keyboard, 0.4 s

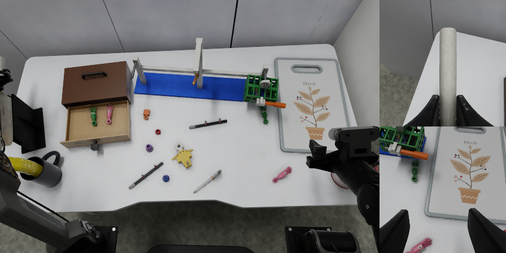R 301 623 218, -5 67 74, 100 0 6, 55. L -598 653 442, -17 73 67, 96 -3 28, 16. Camera 844, -4 92 40, 100 4 0

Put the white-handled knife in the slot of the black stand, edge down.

L> f1 w1 x16
